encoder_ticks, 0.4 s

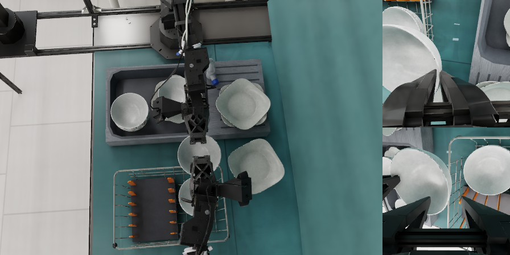R joints -11 -20 21 5 64 77, 52 -127 254, 1 42 -91, 1 -91 -42, 42. L joints 6 7 -3 -2 68 97, 49 2 227, 1 -33 -94, 0 94 -33, 2. Camera 14 -285 1275, 2 29 -96, 100 -6 0
1921,1820,2286,2100,2777,2929,42,2121,2122,2009,2025,2818,3156,2

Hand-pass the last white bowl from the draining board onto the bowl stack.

1925,1858,2319,2104,2720,2927,32,2121,2122,2009,2025,2818,3156,0
